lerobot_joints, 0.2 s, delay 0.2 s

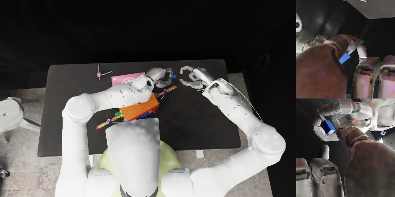R joints 95 -67 -26 88 -52 -11 29, 512 -221 261, 17 85 -49, -98 9 -20, 26, tips -41 -75 199, -37 -107 197, -20 -74 103, 1 -77 96, 20 -84 87. L joints 96 -9 -27 74 -47 -24 -13, 528 -178 212, 8 -73 -68, 99 -1 13, 1, tips -38 88 191, -38 96 191, -20 74 102, 0 76 96, 18 82 86. Camera 58 -20 1217, 33 -2 -94, -3 -100 1
{"right_j1.pos": 95.5, "right_j2.pos": -66.7, "right_j3.pos": -25.7, "right_j4.pos": 88.1, "right_j5.pos": -51.9, "right_j6.pos": -11.4, "right_j7.pos": 28.8, "right_grip.pos": 28, "right_thumb_x.pos": -40.9, "right_thumb_y.pos": -75.1, "right_thumb_z.pos": 199.1, "right_index_x.pos": -37.5, "right_index_y.pos": -106.9, "right_index_z.pos": 197.3, "right_middle_x.pos": -19.8, "right_middle_y.pos": -74.3, "right_middle_z.pos": 102.7, "right_ring_x.pos": 0.9, "right_ring_y.pos": -77.1, "right_ring_z.pos": 96.3, "right_little_x.pos": 20.2, "right_little_y.pos": -84.1, "right_little_z.pos": 86.8, "left_j1.pos": 96.0, "left_j2.pos": -9.0, "left_j3.pos": -27.4, "left_j4.pos": 73.9, "left_j5.pos": -47.1, "left_j6.pos": -24.5, "left_j7.pos": -12.9, "left_grip.pos": 1, "left_thumb_x.pos": -38.2, "left_thumb_y.pos": 87.8, "left_thumb_z.pos": 191.1, "left_index_x.pos": -37.7, "left_index_y.pos": 95.8, "left_index_z.pos": 191.0, "left_middle_x.pos": -19.7, "left_middle_y.pos": 73.8, "left_middle_z.pos": 101.6, "left_ring_x.pos": 0.2, "left_ring_y.pos": 75.7, "left_ring_z.pos": 96.3, "left_little_x.pos": 17.6, "left_little_y.pos": 81.8, "left_little_z.pos": 86.1}

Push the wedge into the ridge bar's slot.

{"right_j1.pos": 95.1, "right_j2.pos": -66.5, "right_j3.pos": -25.4, "right_j4.pos": 88.3, "right_j5.pos": -51.9, "right_j6.pos": -11.5, "right_j7.pos": 27.7, "right_grip.pos": 30, "right_thumb_x.pos": -40.8, "right_thumb_y.pos": -75.5, "right_thumb_z.pos": 199.0, "right_index_x.pos": -37.4, "right_index_y.pos": -106.8, "right_index_z.pos": 197.3, "right_middle_x.pos": -19.7, "right_middle_y.pos": -74.1, "right_middle_z.pos": 102.8, "right_ring_x.pos": 0.9, "right_ring_y.pos": -77.1, "right_ring_z.pos": 96.3, "right_little_x.pos": 20.2, "right_little_y.pos": -84.1, "right_little_z.pos": 86.8, "left_j1.pos": 96.0, "left_j2.pos": -9.0, "left_j3.pos": -27.4, "left_j4.pos": 73.9, "left_j5.pos": -47.1, "left_j6.pos": -24.5, "left_j7.pos": -12.9, "left_grip.pos": 0, "left_thumb_x.pos": -38.2, "left_thumb_y.pos": 87.7, "left_thumb_z.pos": 191.1, "left_index_x.pos": -37.7, "left_index_y.pos": 95.9, "left_index_z.pos": 191.0, "left_middle_x.pos": -19.6, "left_middle_y.pos": 73.7, "left_middle_z.pos": 101.6, "left_ring_x.pos": 0.2, "left_ring_y.pos": 75.7, "left_ring_z.pos": 96.3, "left_little_x.pos": 17.6, "left_little_y.pos": 81.8, "left_little_z.pos": 86.1}
